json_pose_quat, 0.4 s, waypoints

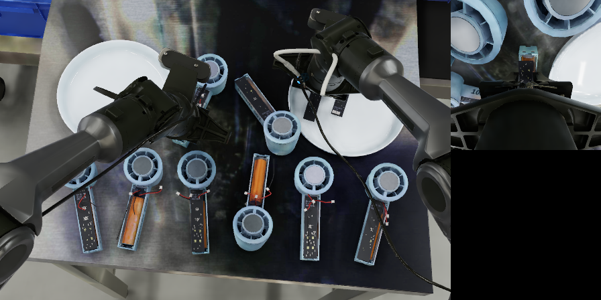R 409 -151 22, 23 -3 -97, 29 96 3, 31. L 334 67 46, 34 -15 -93, 40 92 0, 19. Camera -20 13 859, 35 -1 -94, 0 -100 1
{"right": {"position": [0.409, -0.151, 0.022], "rotation": [0.115, 0.146, 0.983, 0.001], "gripper": 0.031}, "left": {"position": [0.334, 0.067, 0.046], "rotation": [0.187, 0.199, 0.961, -0.041], "gripper": 0.019}}

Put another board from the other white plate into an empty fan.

{"right": {"position": [0.419, -0.151, 0.023], "rotation": [0.140, 0.142, 0.980, 0.008], "gripper": 0.000}, "left": {"position": [0.353, 0.058, 0.061], "rotation": [0.244, 0.224, 0.943, -0.045], "gripper": 0.029}}
